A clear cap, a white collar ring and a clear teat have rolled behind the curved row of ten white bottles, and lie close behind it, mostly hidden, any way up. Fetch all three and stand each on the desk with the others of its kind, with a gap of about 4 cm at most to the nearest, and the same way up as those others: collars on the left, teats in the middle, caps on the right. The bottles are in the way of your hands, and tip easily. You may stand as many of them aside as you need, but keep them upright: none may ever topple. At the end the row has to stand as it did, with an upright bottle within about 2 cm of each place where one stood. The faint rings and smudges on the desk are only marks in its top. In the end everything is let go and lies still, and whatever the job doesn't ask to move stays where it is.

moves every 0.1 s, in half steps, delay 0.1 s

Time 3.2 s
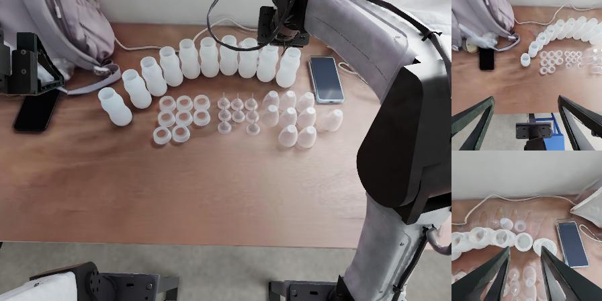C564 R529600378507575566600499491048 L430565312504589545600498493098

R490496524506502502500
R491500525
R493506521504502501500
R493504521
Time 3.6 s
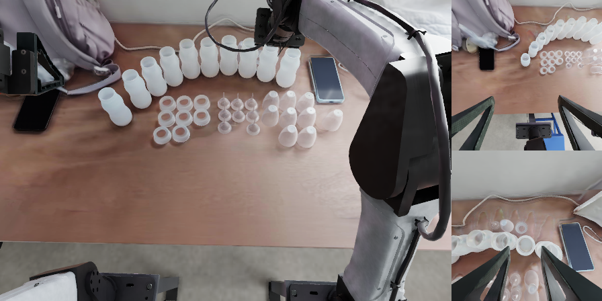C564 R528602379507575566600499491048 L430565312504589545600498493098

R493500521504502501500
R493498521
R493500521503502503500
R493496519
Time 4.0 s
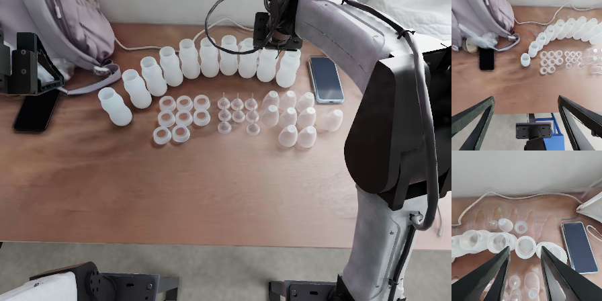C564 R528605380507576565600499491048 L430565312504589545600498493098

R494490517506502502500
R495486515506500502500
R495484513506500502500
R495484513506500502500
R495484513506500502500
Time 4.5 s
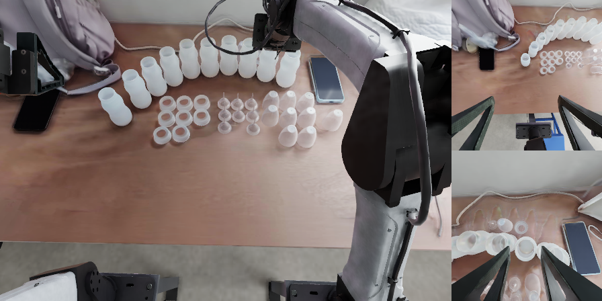C564 R528606381507576564600499490048 L430565312504589545600498493098

R496488511
R495494507
R498500506
R499500504
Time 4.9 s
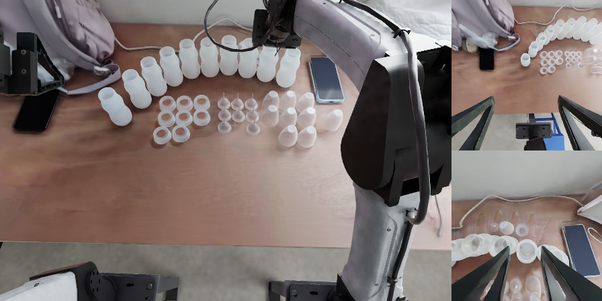C564 R528604382507575566600499490048 L430565312504589545600498493098

hold
R497496501
hold
R500516500498500499500
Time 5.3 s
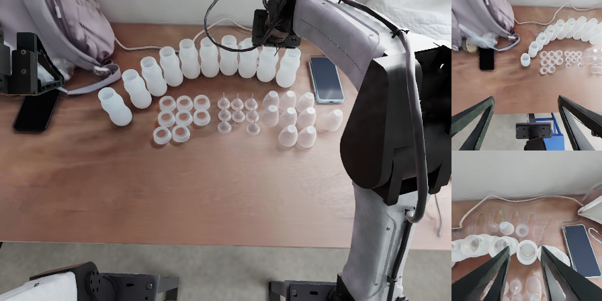C564 R528604383507575566600500490048 L430565312504589545600498493098

R500532500494500500500
R501544496490500499500
R501546496490500499500
R501536496492500497500
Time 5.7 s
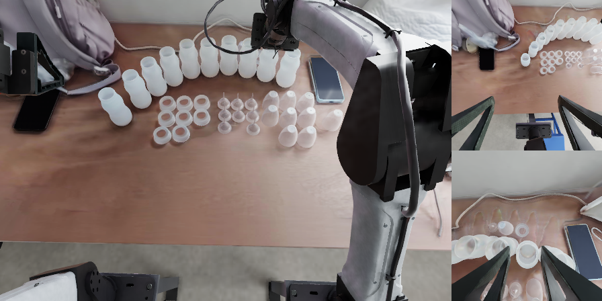C564 R528608383507576565600499490048 L430565312504589545600498493098

R502524494494500498500
R502522494494500498500
R502524494494500498500
R502528494492500497500
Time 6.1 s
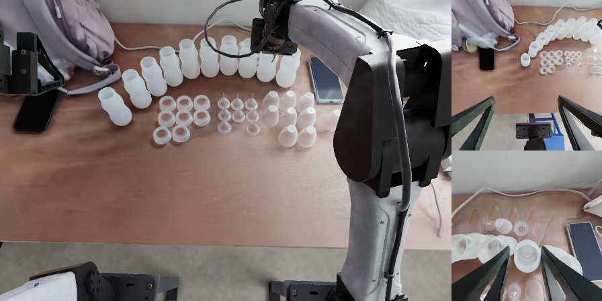C564 R528611383507577563600498490048 L430565312504589545600498493098

R501530496492500499500
R501522496
R501512496
R502504494
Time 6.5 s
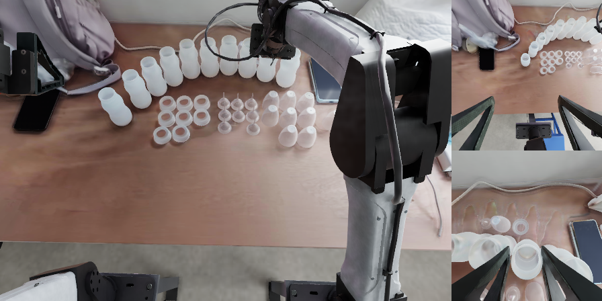C564 R527615383508579561599498490048 L430565312504589545600498493098

R502504494
R502504494
R502504494
R502504494
R501502496
hold
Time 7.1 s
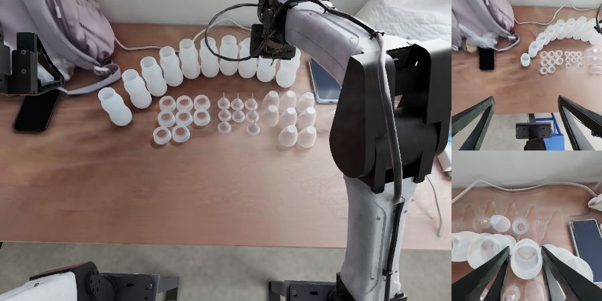C564 R528615383508579561599497490048 L430565312504589545600498493098

hold
hold
hold
R500500500500500500470
R500500500500500500470
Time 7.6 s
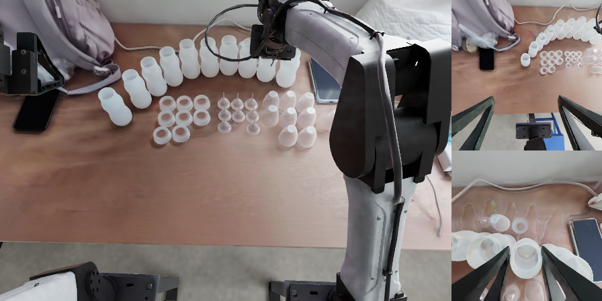C564 R528615383508579560599497490043 L430565312504589545600498493098

R500500500500500500476
R500500500501500498476
R500500500501500498476
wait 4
R502472494506500502490
R504446489510500501490
R503414484518500504490
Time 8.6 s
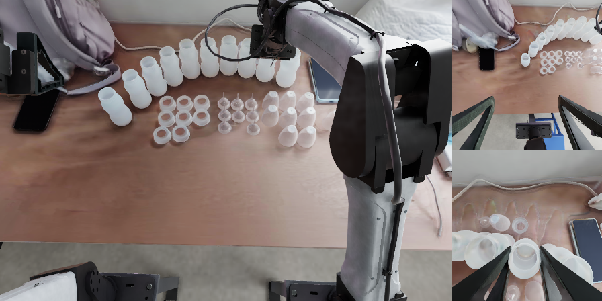C564 R528615383508579560599497490043 L430565312504589545600498493098

R504382482523500506490
R503356484529500508490
R503352484529500508490
R503352484529500508490
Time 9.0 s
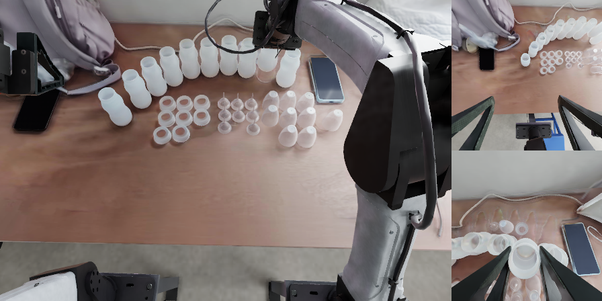C564 R528598381506572569600501490043 L430565312504589545600498493098

R503352486529500508490
R514374473525502507490
R524386462523506506490
R543414443517510506490
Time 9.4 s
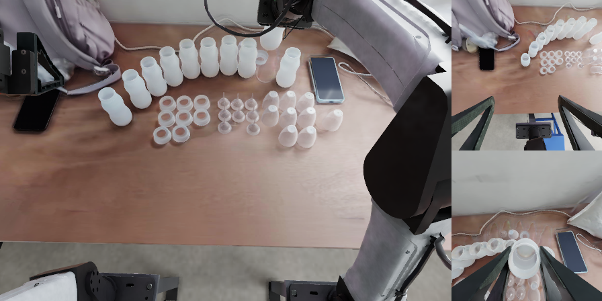C564 R529582378504565576599505490043 L430565312504589545600498493098

R560448432511514504490
R568474433506516502490
R570494433499516502490
R566504432499516502490
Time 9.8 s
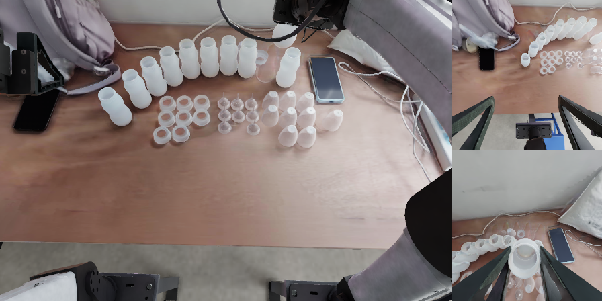C564 R537578368507564577599507485043 L430565312504589545600498493098

R566508428497516501490
R550502443500512500490
R550502443502512501490
R554508436500512500490
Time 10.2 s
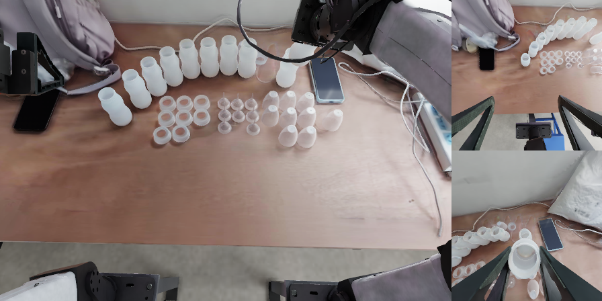C564 R544582359511566574598507480043 L430565312504589545600498493098

R562516426497514501490
R546504446500510500490
R542506447500508500490
R545514439496508501490
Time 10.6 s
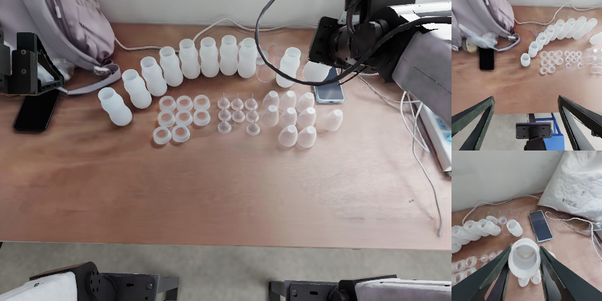C564 R552585350515568571597505474043 L430565312504589545600498493098

R553524427494510500490
R544516441496508499490
R541520438496506501490
R545524433494506500490
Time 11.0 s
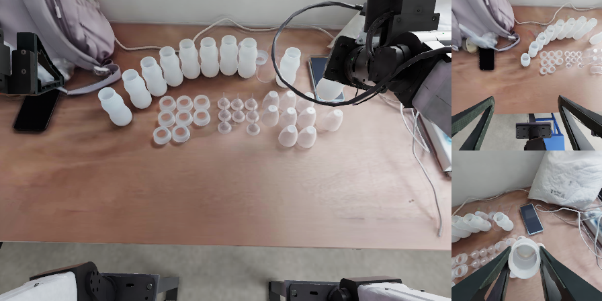C564 R559589341519571568595505468043 L430565312504589545600498493098

R551530422492506499490
R538520439494504500490
R536522439494504500490
R540526435494504500490
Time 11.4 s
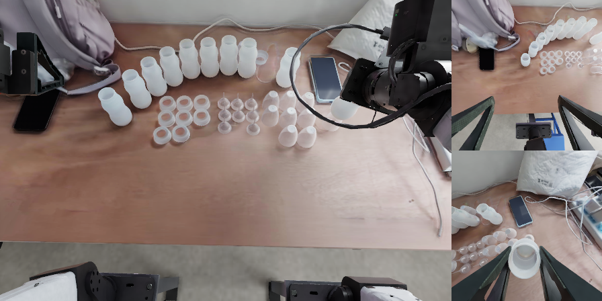C564 R567593332522573564593504463043 L430565312504589545600498493098

R548532424492506499490
R535522442494502498490
R535524442494502498490
R539530437494504498490
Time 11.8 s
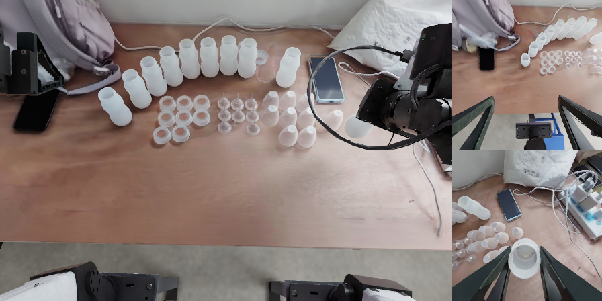C564 R574597323525575561591503459043 L430565312504589545600498493098

R547536425492506499490
R533526442494502500490
R531526443494500500490
R534530438492502499490
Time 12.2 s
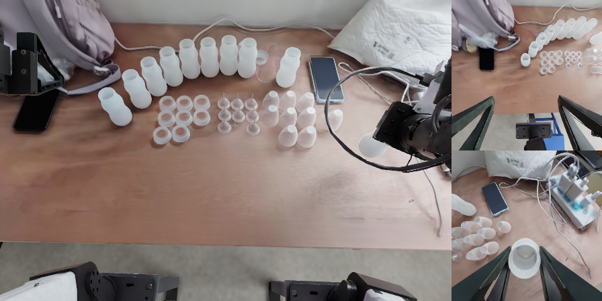C564 R582601314528577557588502453043 L430565312504589545600498493098

R540536429490504499490
R527528446494500498490
R522526455496498499490
R520526460496498499490
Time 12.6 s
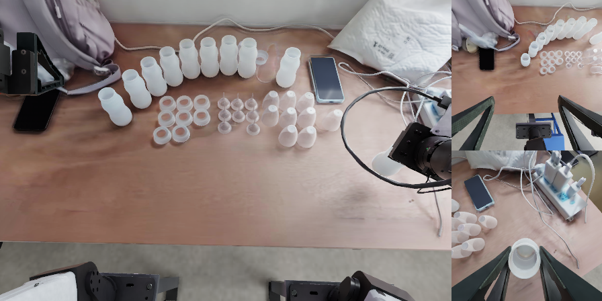C564 R588604305531579553586500449043 L430565312504589545600498493098

R521526463
R513518475499496497490
R505520487
R498522493
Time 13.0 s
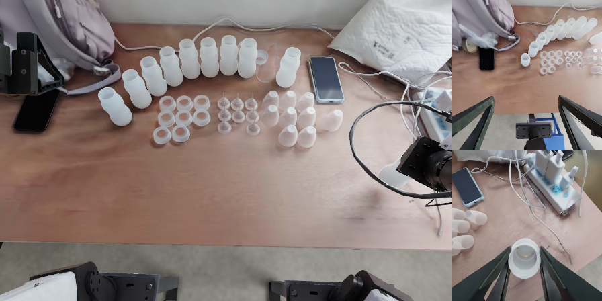C564 R592608301532580551585499448043 L430565312504589545600498493098

R496526492501498498490
R498526493
R498524493
R499526491
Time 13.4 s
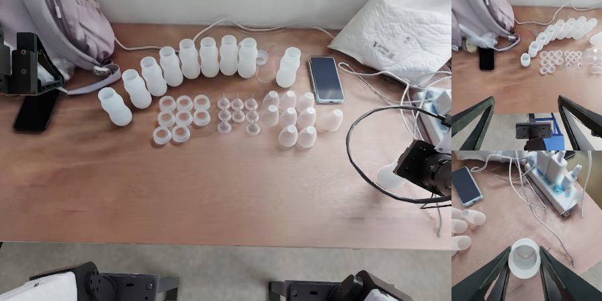C564 R592610301532579552586499448043 L430565312504589545600498493098

R499530491496500499490
R499524491
R499520491
R498516493
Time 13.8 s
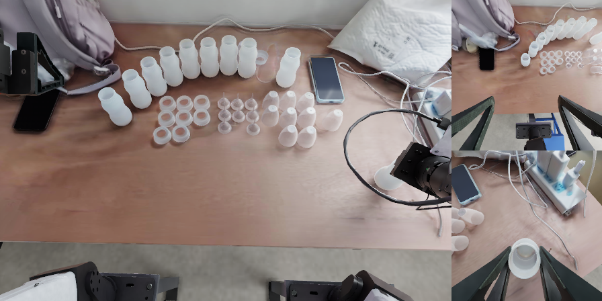C564 R592612301532580552586499448043 L430565312504589545600498493098

R498514493
R497514490
R497514490
R498510493
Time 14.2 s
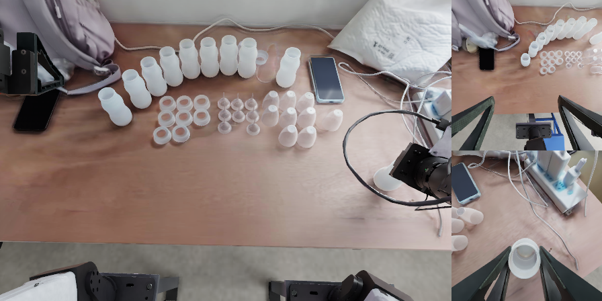C564 R592613301532580551586499448043 L430565312504589545600498493098

hold
hold
hold
hold
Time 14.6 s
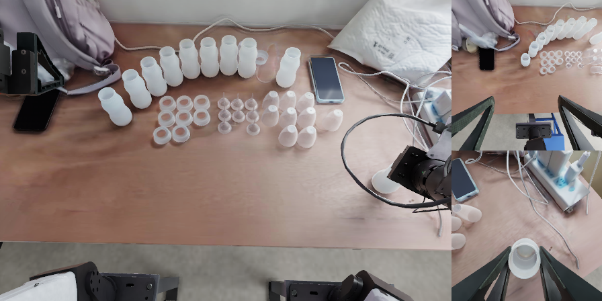C564 R592614300532580550586499448043 L430565312504589545600498493098

hold
hold
hold
hold
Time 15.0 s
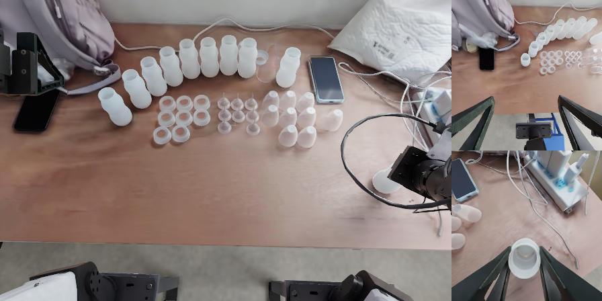C564 R592614300532580551586498449043 L430565312504589545600498493098

hold
R498510499497500501490
R497520497495502502490
R499518497497502501490
R500514500
R499508502499500502514
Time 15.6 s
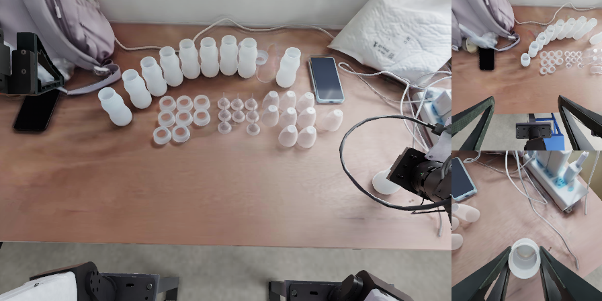C564 R592615300533580551585498448043 L430565312504589545600498493098

R498504499499500502511
R498504499499500502509
R498504499
R504462508504500499500
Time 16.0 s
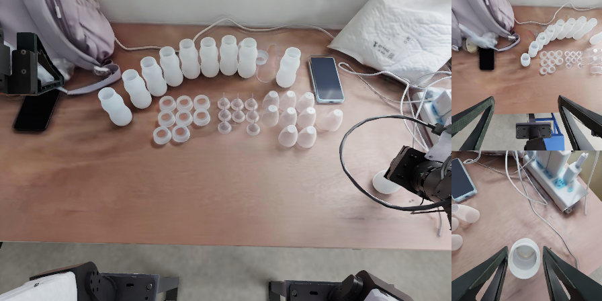C564 R592615300533579551585498448054 L430565312504589545600498493098

R507420517510500495500
R502388526513496494500
R498368535515494493500
R470400544507484498505
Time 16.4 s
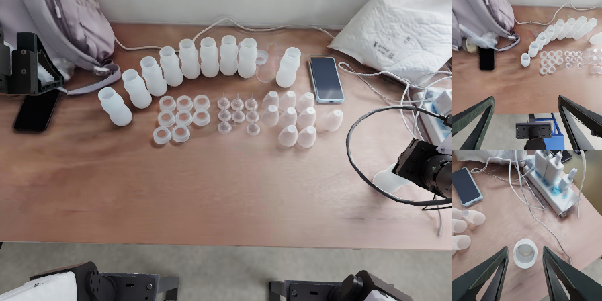C564 R592604301534578553586498449054 L430565312504589545600498493098

R449430554501476503505
R459462543501484504500
R460480547501482504500
R451488555503478503500
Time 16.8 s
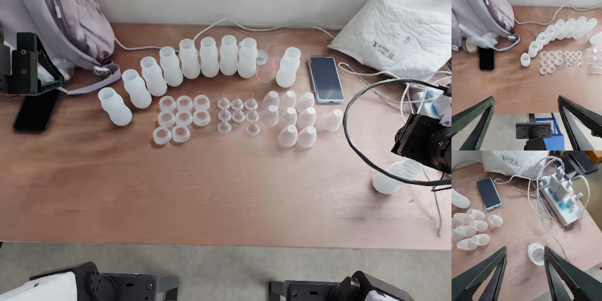C564 R585597308527578556592497460058 L430565312504589545600498493098

R438488567504472501500
R456484554506480502500
R455482556508480503500
R448480564509476503500
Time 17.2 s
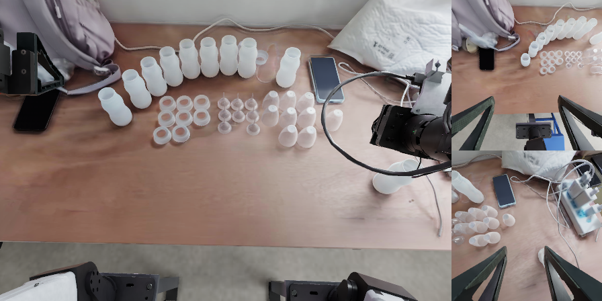C564 R576598315519578559596497472058 L430565312504589545600498493098

R436482573509470505500
R447484560507476505500
R444484563509474505500
R438482569511470504500
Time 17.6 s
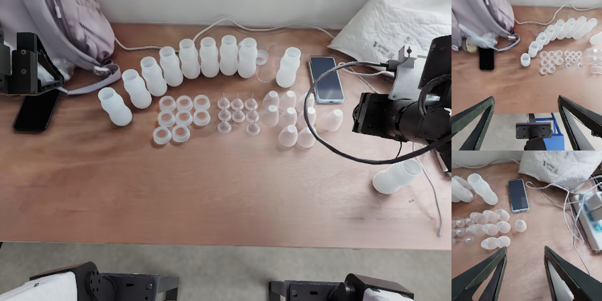C564 R568598324511577563599498484058 L430565312504589545600498493098

R431484577509464503500
R443486559507472505500
R443484560508472503500
R438482567509468503500
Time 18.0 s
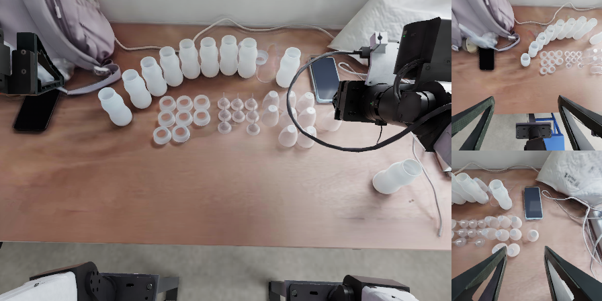C564 R560599332502575566600499498058 L430565312504589545600498493098

R428482579512464502500
R443486560509470503500
R440486557508470503500
R437482565509468503500
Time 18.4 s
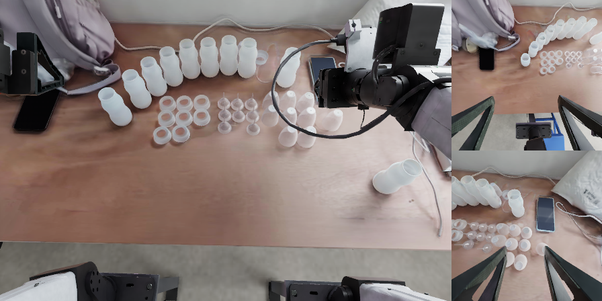C564 R552599341493572569599498512058 L430565312504589545600498493098

R424482577511464504500
R439486559509470503500
R438488557508468503500
R435486564509466503500
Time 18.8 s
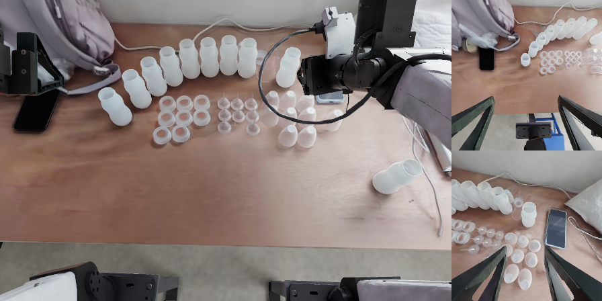C564 R543598350483570570597497526058 L430565312504589545600498493098

R424484577511462504500
R438488557508470503500
R435492553508468503500
R430490560508464503500
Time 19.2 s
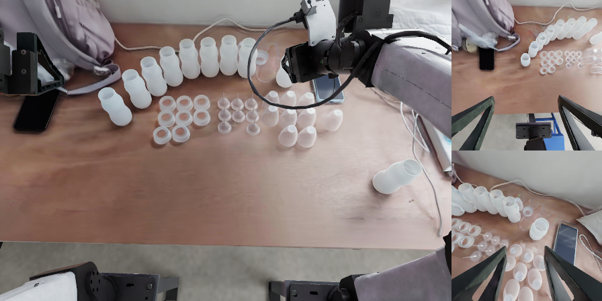C564 R535598359474567569592496539058 L430565312504589545600498493098

R421494570508460503500
R417498568508458503500
R416500564508458503500
R416498564508458503500
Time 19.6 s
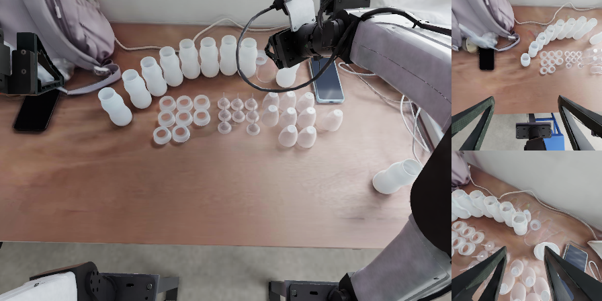C564 R525598370462565566584493554058 L430565312504589545600498493098

R435496545505468504500
R439498542505470504500
R441498541505472504500
R442500543505472504500
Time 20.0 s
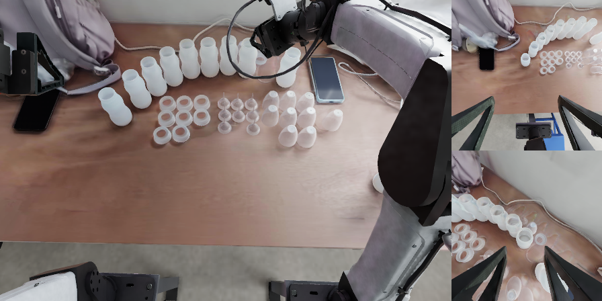C564 R517597378454562563576491565058 L430565312504589545600498493098

R446506534503474503500
R459504520501480504500
R472512513499486504500
R480518508495490502500
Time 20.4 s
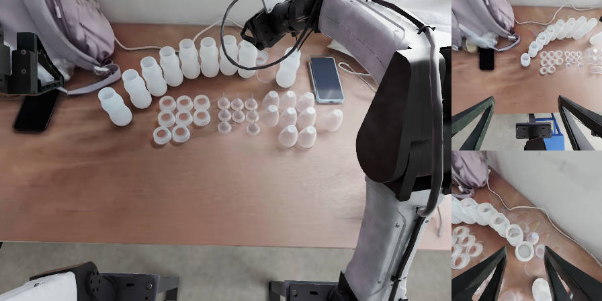C564 R513598382449562560570489570058 L430565312504589545600498493098

R484524509493494502500
R487528508492494504500
R487526508494494504500
R488524509495496502500
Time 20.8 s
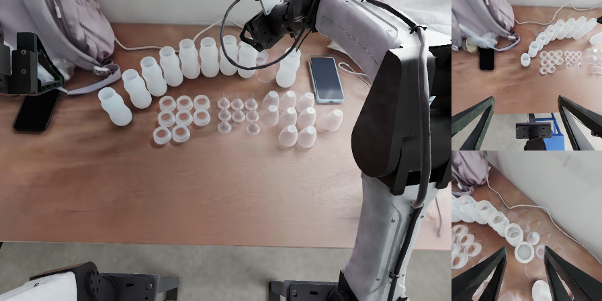C564 R513601383449563558570490571058 L430565312504589545600498493098

R490522509495496502500
R490518509495496502500
R489514507495496502500
R489510507497496503500
